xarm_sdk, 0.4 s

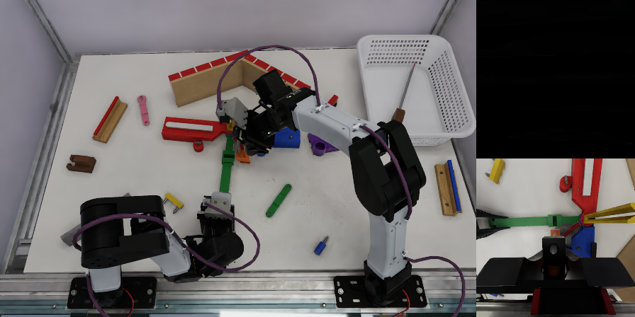R 346 -14 72, 8 62 -78, 99 -12 1, 24. L 211 55 19, 98 -10 -18, 10 99 2, 24. Camera -177 -14 929, 50 3 -87, 0 -100 -3
right.set_servo_cartesian([345.5, -14.4, 71.6, 179.3, -38.7, 83.6])
right.set_gripper_position(227)
left.set_servo_cartesian([211.4, 54.9, 19.2, 173.9, 79.5, 168.2])
left.set_gripper_position(230)

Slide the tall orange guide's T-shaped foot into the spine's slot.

right.set_servo_cartesian([348.4, -7.1, 77.5, 179.3, -40.8, 84.5])
right.set_gripper_position(6)
left.set_servo_cartesian([209.5, 52.8, 19.2, 174.0, 79.5, 167.7])
left.set_gripper_position(0)
